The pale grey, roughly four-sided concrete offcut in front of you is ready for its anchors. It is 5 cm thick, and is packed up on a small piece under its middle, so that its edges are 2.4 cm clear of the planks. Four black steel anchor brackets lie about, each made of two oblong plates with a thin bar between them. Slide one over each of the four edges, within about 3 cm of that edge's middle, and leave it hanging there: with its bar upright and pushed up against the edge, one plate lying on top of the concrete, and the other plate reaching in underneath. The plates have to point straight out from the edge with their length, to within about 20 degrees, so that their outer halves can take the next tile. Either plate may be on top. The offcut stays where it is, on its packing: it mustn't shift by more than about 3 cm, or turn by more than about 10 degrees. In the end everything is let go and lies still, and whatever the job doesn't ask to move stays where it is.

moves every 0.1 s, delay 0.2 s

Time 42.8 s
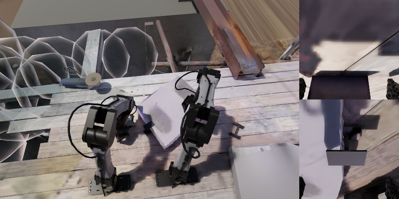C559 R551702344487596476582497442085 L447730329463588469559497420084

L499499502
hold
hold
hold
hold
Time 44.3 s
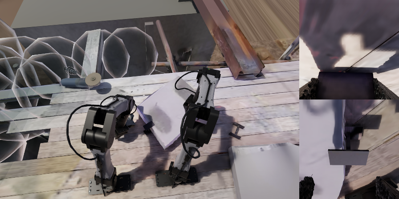C559 R551702344486596477582498442056 L446729330462588472558500419056

R546514495507495498500 L513465522508496492490
R545516495506493498500 L516466518506495489490
R547517494506493498500 L518467516505493487490
R548519494505493497500 L520467517506493485490
R550521494504493497500 L521467519507493484490
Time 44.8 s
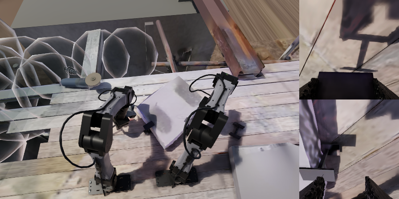C559 R567703343486598486581503441044 L449719341468594486560509420056

R551522495503493497500 L522468519508493483490
R551522496503493496500 L523469520508492483490
R552521495503493496500 L524470521509492483490
R552521495503493495500 L525471523509493482490
R552522495503493495500 L525472524509493482490
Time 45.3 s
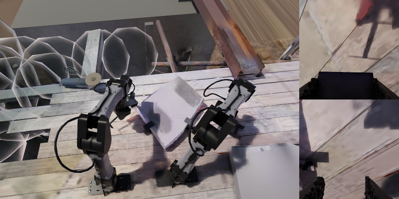C559 R586706340490599494583505444044 L456708351484599498565509425056

R552523494502493495500 L526472526510494481490
R553523494502494495500 L527474529511494480490
R552523494502494495500 L527476530511494480490
R548523494501494495500 L530477537513495479490
R545523494501494496500 L533476545516495477490
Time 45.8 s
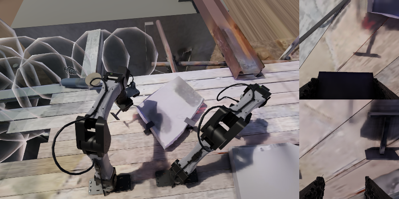C559 R602709338495600499585503447044 L462701358499600507569506428056

R537522495500495496500 L531479544515496479490
R526520497500496498500 L532482548515497478490
R516518497499497499500 L533484552515498477490
R511516499499497499500 L532488550514499479490
R510516499 L533491553515500478490
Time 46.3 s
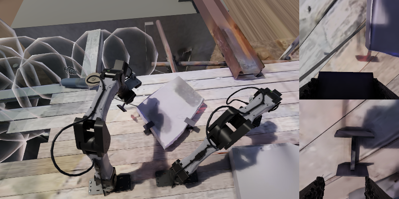C559 R614711337499600501587501450044 L470693370517596524573504431056

R510516499 L535491555516500477490
R509516499 L533490554515500478490
R508515498 L534492557516502477490
R506511498 L536493559517503476490
R503505498 L533491555517503478490
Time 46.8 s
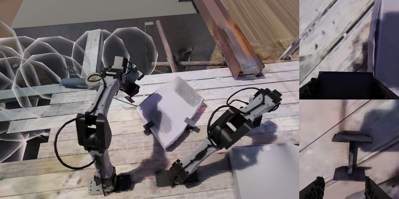C559 R616714338500600501588501452044 L477694383533588535573500432056

R501502499 L535492555519504477490
L536495555520505476490
R498500499 L532497548517505478490
R498500499 L532508545516507478490
R498500499 L533513543518509477490
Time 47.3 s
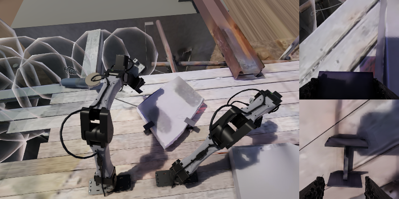C559 R617715337501600501588500452044 L485694397547574547571499430056

R498501499 L529510537516508480490
R498500499 L526515529514507483490
R498500499 L523514523514507485490
R498500499 L521512518513506486490
R498500499 L521513511510506488490
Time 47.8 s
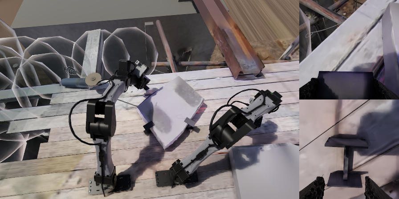C559 R617715337501600501588500452044 L492703406560561552567498426056

R498501499 L520511506508505490490
R498501499 L520507503507505492490
R498501499 L519505503506504492490
L518501504505504493490
L519501502504504493490
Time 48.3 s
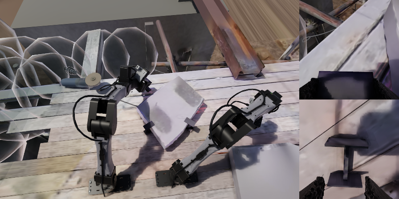C559 R617716337500600501588500452044 L493710407563555555566498425056

L520501500504504493490
L521502498504504494490
L521501497503504494490
L520497499504504494490
L518494502505503494490
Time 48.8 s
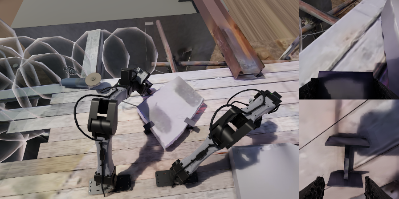C559 R617716337500600500588500452044 L495714405564555554566497425056

L515492504506503494490
L514490505506503494490
L514489506506503494490
L514489506506503495490
L514489506506503495490
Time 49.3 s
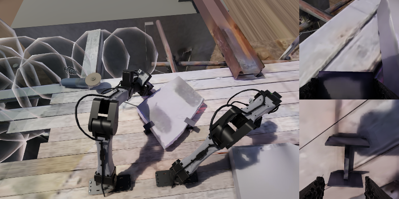C559 R617716337500600500588500452044 L496715404564555553566496425056

L513490505505503495490
L510492505505502495490
L506495504503502497490
L503499503
L501503501
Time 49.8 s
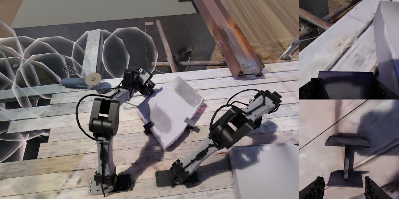C559 R617716337500600500588500452044 L499711405567550555564498423056

L501503501
hold
L500497502
L500497502
L500497502
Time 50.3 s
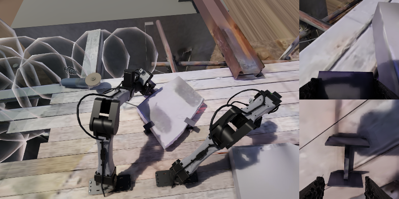C559 R617716337500600500588500452044 L500713405568550554564497423056

L500497502
hold
hold
L499502499
L499502499
L499502499
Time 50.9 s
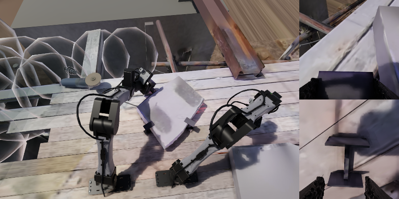C559 R617716337500600500588500452044 L500711406568549555564497423056

L502502496
L505502493
L507502490
L508502488
L506502488
L502500490
L501495492
L500492492503497500490
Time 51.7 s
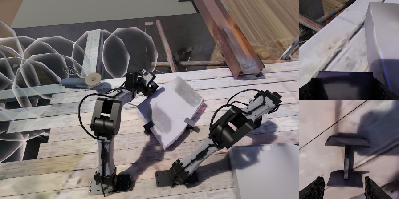C559 R617716337500600500588500452044 L504714402570550551561496421056

L501493491502498500490
L502493491
L501493491
L501493491
L501494491
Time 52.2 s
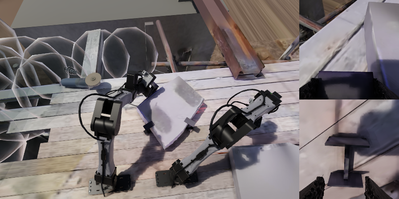C559 R617716337500600500588500452044 L504714403569549553562497422056

L501493491
L502494492
L502495495
L501497497
L499498499
L496498501
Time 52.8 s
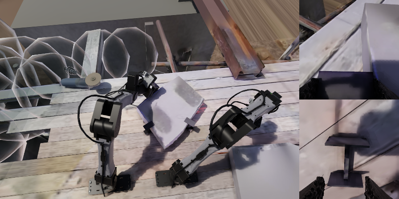C559 R617716337500600500588500452044 L505713400569549553562498422056

L495498502
L496498502
L496498502
L497498502
L498498502
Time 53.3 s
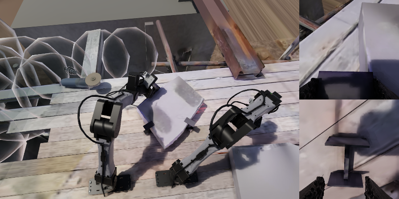C559 R617716337500600500588500452044 L505713400569550553562497422056

L499498501
L499498501
L499498501
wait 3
L502500498
L505500494
L507500491
L508500491
L509499494
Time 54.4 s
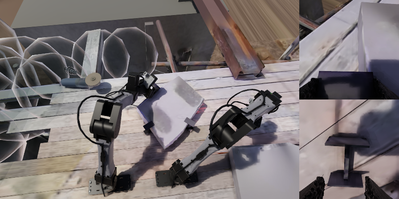C559 R617716337500600500588500452044 L505713399569550553562496422056

L510499495
L512499495503499500490
L512499494503499501490
L511499496503499501490
L510500498
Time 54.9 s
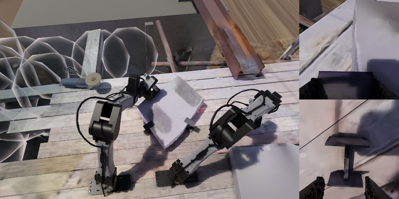C559 R617716337500600500588500452044 L506713396569550552563495422056

L509500499
L509500499
L509500499
L509500499
L508500498
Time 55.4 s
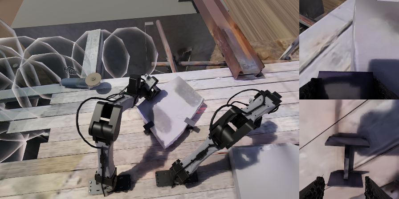C559 R617716337500600500588500452044 L506713395568551553563496423056

L507500498
L506500498
L505500497
L505500497
L504501497
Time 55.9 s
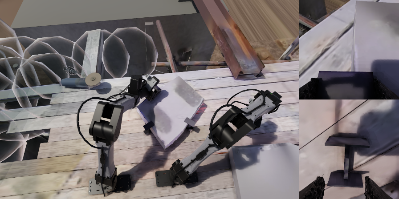C559 R617716337500600500588500452044 L507713396567550555565499424056

L504500497
L504500497
L504501497
L504500498
L504500498
L503500498
L503500498
L503500498
L503500498
L503500498
L503500498499502499531
L503500498500502499531
L502501499500501499527
L490504507500496502500
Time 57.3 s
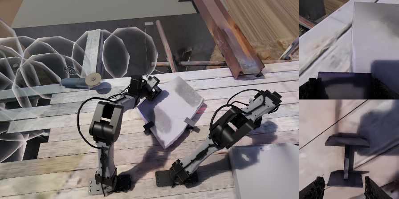C559 R617716337500600500588500452044 L510712394569549553562498422072

L487506507499495503500
L486507508499494503500
L486507508499494503500
L488507507499494503500
L490507506499495503500
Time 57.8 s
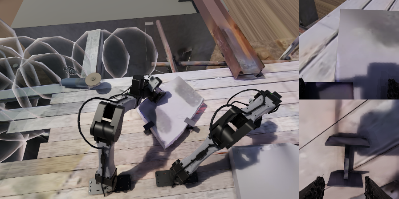C559 R617716337500600500588500452044 L512711393572547551559497419086

L491506505499496503500
L492506503499497502500
L494505502
L496504501
L499503499
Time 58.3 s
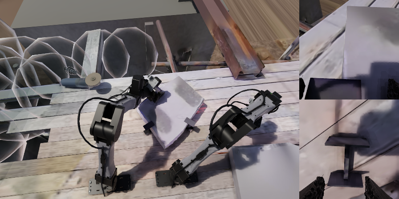C559 R617716337500600500588500452044 L510712395569548554562498422086

L500503499
L501502499
L501502499
L501502499
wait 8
R499509498500502500500 L495495497499499501500
R498518496500503499500 L490488495
R500524497500503498500 L487481493
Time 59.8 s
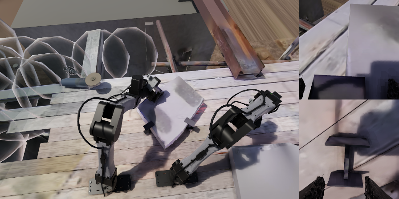C559 R616716337499600500588501452044 L509712395568549554563498422086

R506522501502504496500 L485473492
R512517504503503494500 L484469490
R513513505503503494500 L488466491503500500500
R512509505503503494500 L493467493505501500500
R511507505503503495500 L495470494505502500500
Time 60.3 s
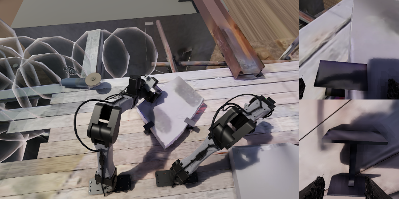C559 R613725334497600498587502451044 L505711393566553553565495424086

R510508504502502496500 L495472494505502499500
R510507504502502496500 L494472494504502499500
R509509503502502496500 L495470494505502499500
R508511503501502497500 L495467494505502499500
R508509503501502497500 L497468494506502499500
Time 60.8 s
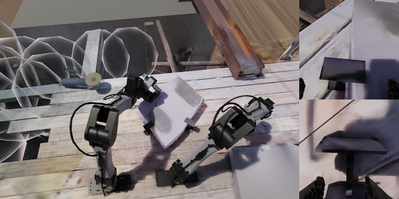C559 R614727335499600499587500450044 L503708391566553553565495425086

R509506504502502497500 L498471495505502499500
R508506503501502497500 L499475496505502499500
R506506503 L499477496505502499500
R506506502 L499477497505502499500
R506506503 L499477497505502499500
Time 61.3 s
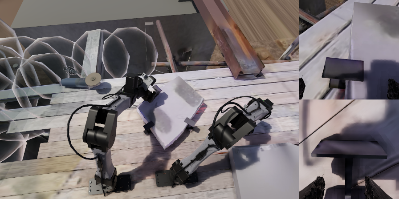C559 R614728335500600499586500450044 L503706390566553553565495425086

R505505502 L499479498505502498500
R503505502 L500485498504502499500
R501504500 L501495499
R500504500
R499504500 L501503499
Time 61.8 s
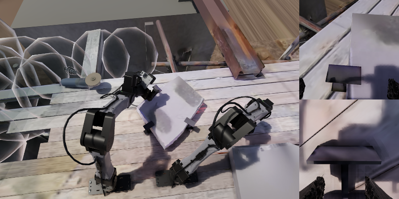C559 R616728336503600501586498448044 L502700390567550555564498423086

R499504499 L501503500
R499504499 L500503500
R499504499
R499504499
R499503499
R499503499
R499503500
hold
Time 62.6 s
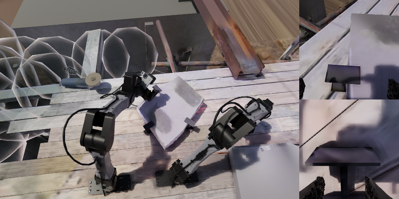C559 R616729336503600500586498448044 L502700390567550555564499423086

hold
hold
hold
hold
R500499500501500500460
R500499500500500500460
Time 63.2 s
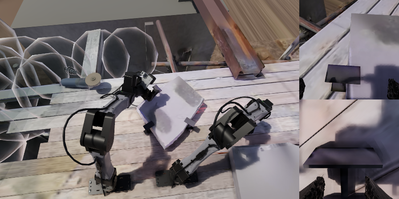C559 R616730335502600500586498448044 L502700390567550555564499423086

R500499500500500500478
R500499500500500500494
R500499500500500500494
R500499500501500500494
R502493502501498499494
R505487503502496498494
R505485503501489498494
R506483503501482498494
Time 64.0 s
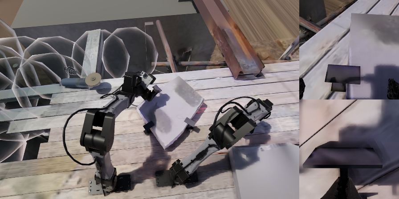C559 R616730335502600500586498448006 L502700390567550555564499423086

R505484504501477498494
R504486503500473498494
R502489503500471499494
R502489503500470499494
R503489503500469499494
